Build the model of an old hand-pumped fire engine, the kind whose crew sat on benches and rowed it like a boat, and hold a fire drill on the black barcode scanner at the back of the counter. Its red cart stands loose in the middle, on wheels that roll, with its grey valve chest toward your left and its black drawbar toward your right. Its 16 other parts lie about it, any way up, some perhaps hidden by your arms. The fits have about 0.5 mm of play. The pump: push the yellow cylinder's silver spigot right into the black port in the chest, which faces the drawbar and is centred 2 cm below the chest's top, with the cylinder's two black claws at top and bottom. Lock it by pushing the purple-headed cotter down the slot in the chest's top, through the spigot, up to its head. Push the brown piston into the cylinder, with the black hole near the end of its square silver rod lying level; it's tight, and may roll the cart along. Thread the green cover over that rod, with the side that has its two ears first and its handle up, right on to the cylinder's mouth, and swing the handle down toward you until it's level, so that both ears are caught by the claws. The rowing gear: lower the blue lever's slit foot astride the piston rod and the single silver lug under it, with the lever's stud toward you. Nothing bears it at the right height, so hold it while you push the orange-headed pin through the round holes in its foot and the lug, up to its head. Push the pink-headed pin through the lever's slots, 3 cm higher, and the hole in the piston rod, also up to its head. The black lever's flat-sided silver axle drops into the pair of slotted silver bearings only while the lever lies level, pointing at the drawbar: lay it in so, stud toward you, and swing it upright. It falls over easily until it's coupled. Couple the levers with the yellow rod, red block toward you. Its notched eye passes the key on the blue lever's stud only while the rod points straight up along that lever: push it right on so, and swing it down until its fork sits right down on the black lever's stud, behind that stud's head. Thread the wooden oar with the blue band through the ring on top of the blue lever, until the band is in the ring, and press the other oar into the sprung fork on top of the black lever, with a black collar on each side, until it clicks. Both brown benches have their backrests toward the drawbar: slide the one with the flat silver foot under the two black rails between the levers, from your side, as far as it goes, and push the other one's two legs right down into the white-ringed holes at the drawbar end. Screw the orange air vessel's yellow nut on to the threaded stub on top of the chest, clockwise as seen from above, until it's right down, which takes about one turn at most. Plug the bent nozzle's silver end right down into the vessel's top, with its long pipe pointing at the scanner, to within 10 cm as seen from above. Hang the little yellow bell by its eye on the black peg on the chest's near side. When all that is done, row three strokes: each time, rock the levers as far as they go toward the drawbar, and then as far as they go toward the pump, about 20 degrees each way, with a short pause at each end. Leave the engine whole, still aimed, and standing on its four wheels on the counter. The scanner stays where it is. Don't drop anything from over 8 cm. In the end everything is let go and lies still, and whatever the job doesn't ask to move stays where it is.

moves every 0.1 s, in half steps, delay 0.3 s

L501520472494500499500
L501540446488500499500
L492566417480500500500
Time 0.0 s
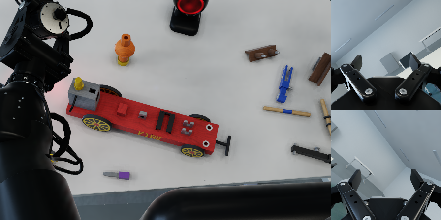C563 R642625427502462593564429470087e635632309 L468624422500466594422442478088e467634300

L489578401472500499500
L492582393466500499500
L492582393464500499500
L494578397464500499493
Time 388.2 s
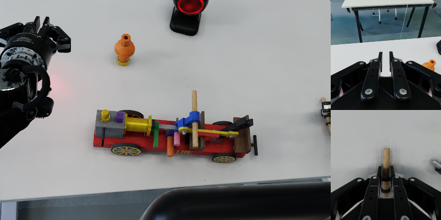C563 R648720360497597526599500511016e655614299 L465663370500547588400500500015e430609267

R504486504e498484504
Re495490506
R500496504
R496498504
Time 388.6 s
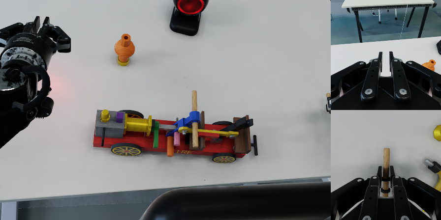C563 R648714360497597526599500510016e657610298 L465663370500547588400500500015e430609267

hold
hold
hold
R500512498
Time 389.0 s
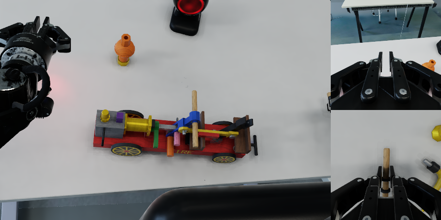C563 R648713361497596526599500510016e656609299 L465663370500547588400500500015e430609267

R500520500
R502524496
R502516496
R502514496
R502514498e489500513
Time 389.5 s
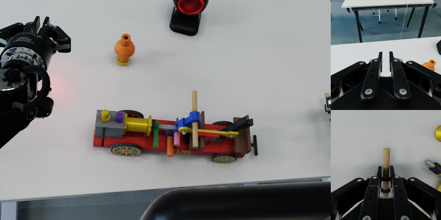C563 R647715361497596526599500510016e656610299 L465663370500547588400500500015e430609267

R502516498e487500515
R499510506
R497510506
R500508500
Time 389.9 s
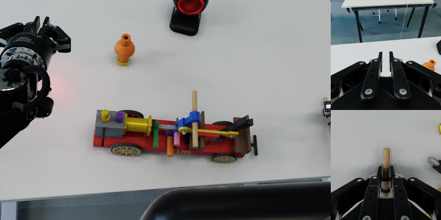C563 R648719360497597525599500510016e655611300 L465663370500547588400500500015e430609267

R502506498
hold
R502502498
hold
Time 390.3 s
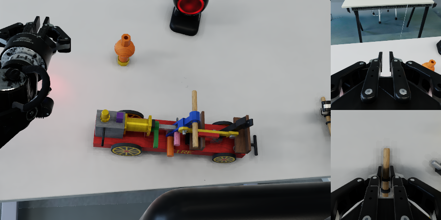C563 R647720361497596526599500511016e653612302 L465663370500547588400500500015e430609267

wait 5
R500500500500500500515
R500500500500500500515
R500500500500500500512
hold
hold
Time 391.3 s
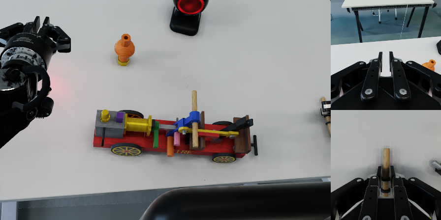C563 R648721361497597526599500510022e653612302 L465663370500547588400500500015e430609267

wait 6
R500476496
R501454494
R493432507506500501500
R482424518512500501500
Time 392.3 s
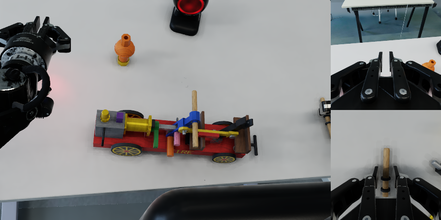C563 R647720360497597526599500511029e654611301 L465663370500547588400500500015e430609267

R463416531524498504500
R452410540533496507500
R444410541541496508500
R446412543546498506500
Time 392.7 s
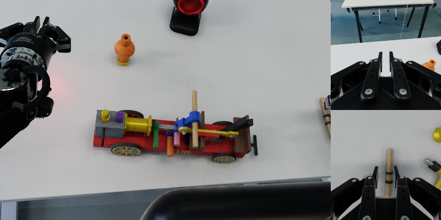C563 R646710360497596528599500511029e657605298 L465663370500547588400500500015e430609267

R444416537546496506500
R444416537546496506500
R444418535544496506500
R444422535542496506500
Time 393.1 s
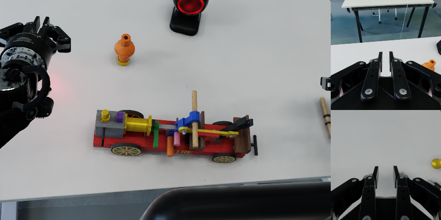C563 R633691370491581557599501514029e662599291 L465663370500547588400500500015e430609267

R449430531536498505500
R449438527528498505500
R454446524520496504500
R460450522516496504500
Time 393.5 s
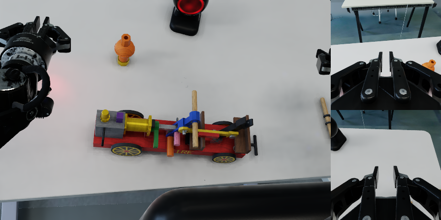C563 R623674378487559580599500516029e663598289 L465663370500547588400500500015e430609267

R476468516510498501500
R489488507
R496496502
R498496502
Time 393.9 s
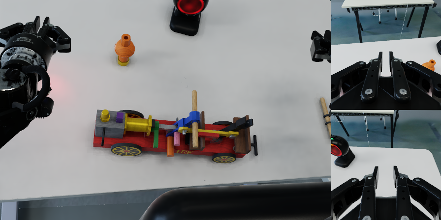C563 R615664382485548587599500517029e662599291 L465663370500547588400500500015e430609267

R498494502
R498496502
R498496502
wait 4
R469494493500492500500 L532496497500508500500
R435490484500484500500 L567490494500516500500
R404484477500472502500 L599484493500528498500
R392482474500464502500 L611480493502538498500
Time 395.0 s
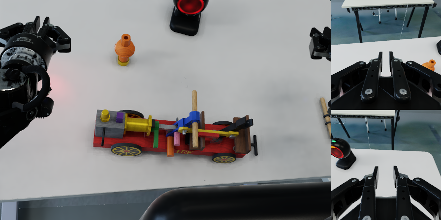C563 R613663383484547587598500518029e661599292 L465663370501547588400500501015e430609268

R390480473504458502500 L617478491504542498500
R392480472506456503500 L616480489504542498500
R404484475504464502500 L605482490504538498500e511490531
R412486478504470502500 L595484491504532498500e515490534
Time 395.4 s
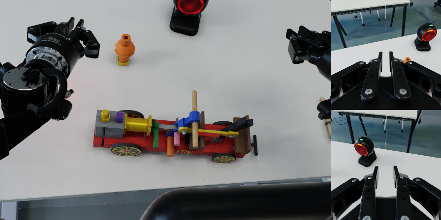C563 R594660378466546582592500539029e659599294 L484660369520546587402500522015e431610271

R423488483504478502500 L579480497506522499500
R437490484502484500500 L569484497504516498500
R465494491500492500500 L539496496500510500500
R486498497 L514498497
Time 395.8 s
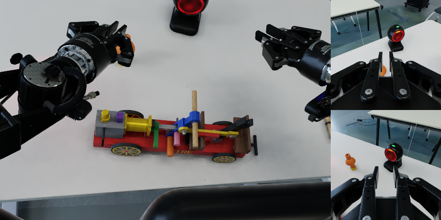C563 R575657373446543572580500560029e657599298 L505657367541543581411501545015e434609276

hold
hold
hold
hold
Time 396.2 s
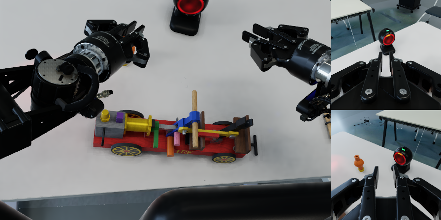C563 R569655371442542569577500564029e655600300 L511655366546542578414501550015e435610279

R504528484492502499500 L519508474496506502500
R505554468484504496500 L535514447490512503500
R526580456475510492500 L509534429480506504500
R548590456473516489500 L475552421473496507500
R579578467479522484500 L427556443477480514500
R601566477484526480500 L399552464480470516500
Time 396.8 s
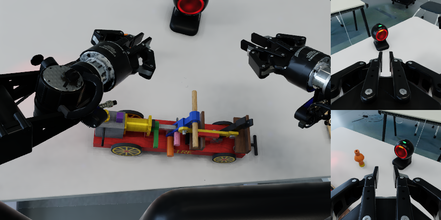C563 R570662368444548568579503562029e655601300 L515658359549547573416502555015e435609278

R614542489490530479500 L381540481488464517500
R621528495494530479500 L379530486492464517500
R625508500498530478500 L374518490496464518500e491466467
R628498502500530478500 L374510492498464518500e493464469
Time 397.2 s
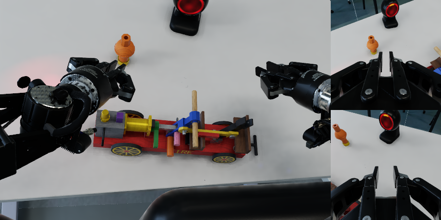C563 R586676362462563568588501548029e657601297 L500667349533561572409501541015e432606271

R624482504506530480500 L376488498504464520500
R624472506508530479500 L376482496506466521500
R620462503510528479500 L378478490506468521500
R620450505512524483500 L372468492506472519500
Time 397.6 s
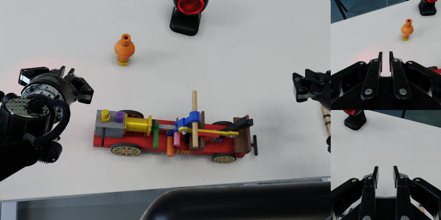C563 R608678362484567572594489531029e661599291 L478672347510566574402492520015e430601265

R566460508511518487500 L424470501507482513500
R520482506507510495500e423404575 L474486502505488509500e540404562
R535458511513514489500e395384586 L454476496507480513500e580356604
R581422516518520478500e396384560 L402438499513472527500e608332609
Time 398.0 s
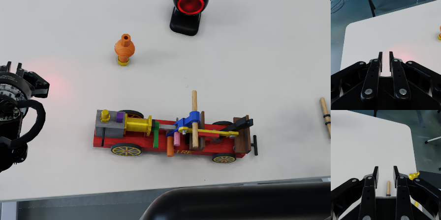C563 R635673362508564576596475511029e663590284 L452668345484563576403478498015e430593259

R611398515523524472500e409398527 L342396497520462542500e622326590
R599396513523520474500 L294366492525452553500e626338566
R574420503518516482500 L288348490529452553500e616362543
R567436494515518485500e455464504 L316348490529460549500e598398525
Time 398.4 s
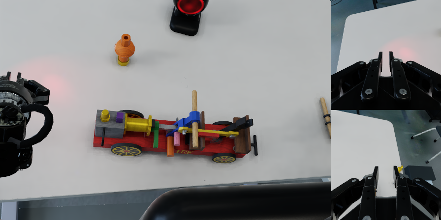C563 R647668360524560577594467496029e650575293 L452673342481566573402480493015e435584268

R551448493511514489500e457470508 L386384497523476534500e565440514
R537456493507508491500 L446436497510488519500
R518476498505504494500 L478476496503496508500
R504492500e491498505 L492490499
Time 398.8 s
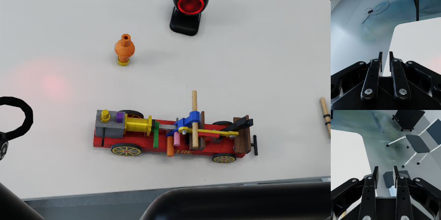C563 R664652360542546578588457479029e641565294 L421654339447547570416458465015e451565276

Le507498507
Le507498507
hold
hold
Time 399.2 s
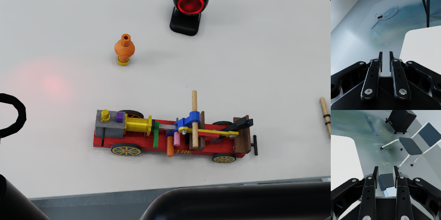C563 R667648359545542579586455475029e638562294 L416648338442542570420455461015e454562276

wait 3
R490528499493498505500
R482556500487498509500
R476578500476496516500e498520524
R474590498470494521500e504518516
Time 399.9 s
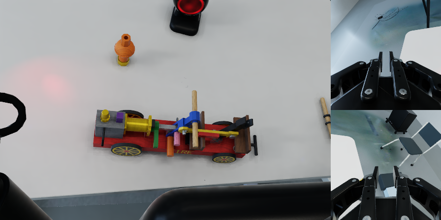C563 R667649359545543578586455476029e638563294 L416648338442542570420455461015e455562277

R472586501466492523500
R472586499463494525500
R476584502465494527500
R476584500463494527500e542544500
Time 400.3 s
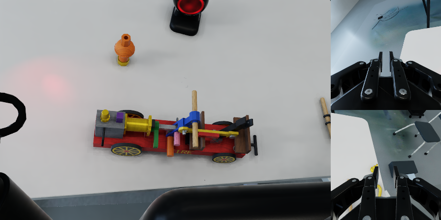C563 R661665359535563570592463487029e639566298 L416648338442542570420455461015e455562277

R478586498463496525500e542554506
R480588498465498527500
R482592494466496523500
R480588496470494517500
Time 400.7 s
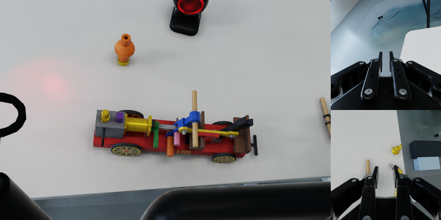C563 R654683359517585551598480501029e643573299 L416648338442542570420455461015e455562277

R484582498477496512500e507576527
R488576501483498508500e514576517
R504564498492502503500
R506556499
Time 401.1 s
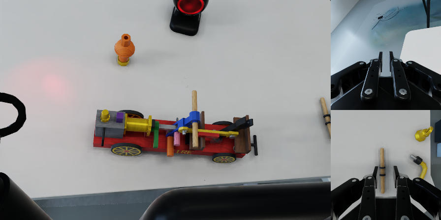C563 R648700359501595531600497507029e644585306 L416648338442542570420455461015e455562277

R498530502
R498510500e508514497
Re511506493
R506500501
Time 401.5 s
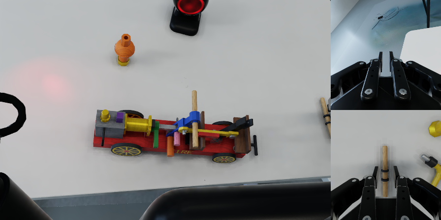C563 R648712359499597526600500507029e644596309 L416648338442542570420455461015e455562277

R506500499
hold
hold
hold
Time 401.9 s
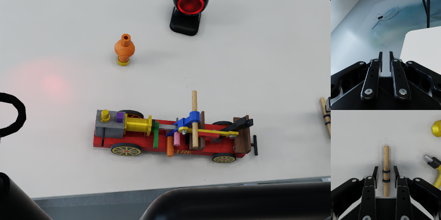C563 R648713359498597526600500507029e645598309 L416648338442542570420455461015e455562277

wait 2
R499516506
R499530510
R495538508
R495538506e506542499
R496528504e511536493
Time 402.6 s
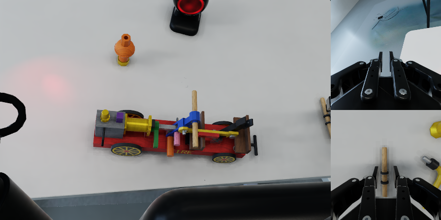C563 R648713360499597526600500507029e645598309 L416648338442542570420455461015e455562277

R506522497
R508512497500500500470
R498506498500500502470
R496504500500500500482
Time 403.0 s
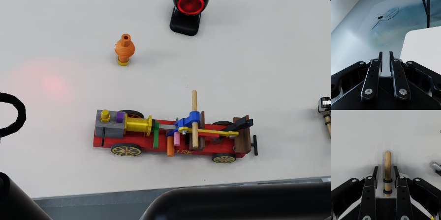C563 R647720362498597526600500507029e645606310 L416648338442542570420455461015e455562277

R498502500500500500490
R498502498500500500490
R498502498500500500490
R498492500
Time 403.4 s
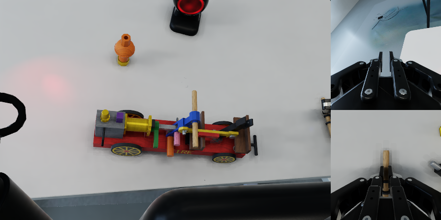C563 R648721362498597526600500507010e645607310 L416648338442542570420455461015e455562277

R498482500
R500464502
R502452502e524468480
R502468504e520482484
R502488504
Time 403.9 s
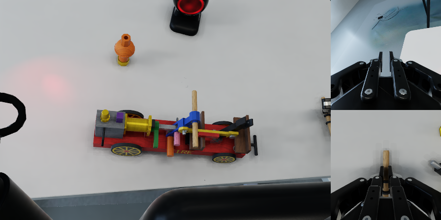C563 R647719361498597526600500507010e646605309 L416648338442542570420455461015e455562277

hold
hold
hold
R490480497500500504490
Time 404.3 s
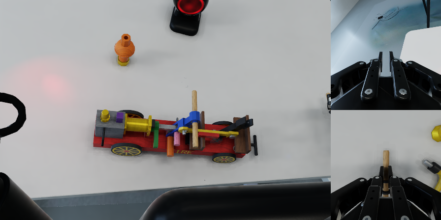C563 R648714362498597526600500507010e649601306 L416648338442542570420455461015e455562277

R478460494501500506490
R453448489504502516490
R427450481504504524490
R420450478505504533490
R420452480507504537490e537488453
R424454479504506541490e537496453
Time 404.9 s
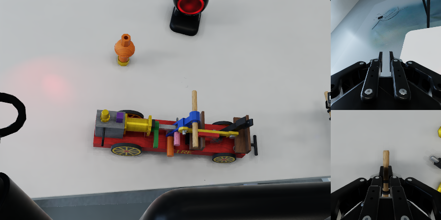C563 R640707359491596526599508507010e652596303 L416648338442542570420455461015e455562277

R428460471502506540490
R432462471500506540490
R430460475500504542490
R430462477500504542490
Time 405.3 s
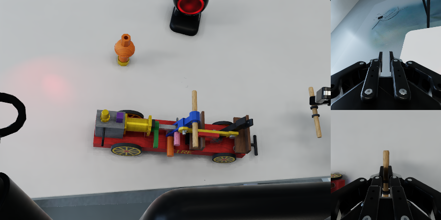C563 R625698356469590530595531506010e657593296 L416648338442542570420455461015e455562277

R430464475498502542490
R428462473498502542490
R430462473496502540490e511522485
R426462473494500538490e511526489
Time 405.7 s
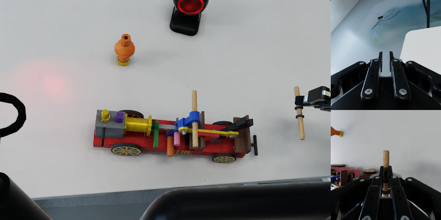C563 R610690350444577532582558503010e661593291 L416648338442542570420455461015e455562277

R427464469494500538490
R425466467495498534490
R422464470495498530490
R432478475496498522490
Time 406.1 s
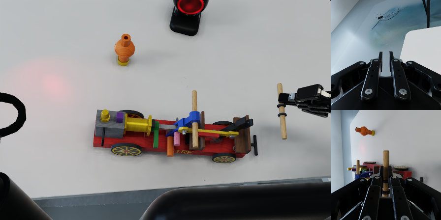C563 R592679345422555531558581502010e662597289 L416648338442542570420455461015e455562277

R444496479496498516490e502536504
R465520485497498508490e502544500
R487544487
R499534494
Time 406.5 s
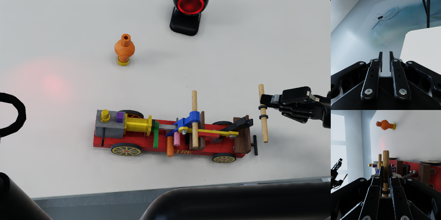C563 R578673341413540529542591501010e662601290 L416648338442542570420455461015e455562277

R496510498
hold
hold
R500502498
